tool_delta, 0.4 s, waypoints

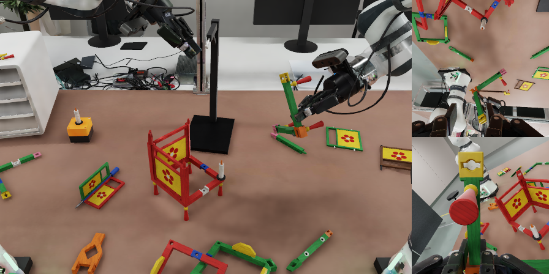R 240 495 771, -82 37 -44, -22 51 83, 17. L -28 358 865, 65 70 -30, 25 18 95, 39. Camera 817, 0 59 81, 100 -1 0

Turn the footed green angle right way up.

R503500501503500502483 L424487629488468449501
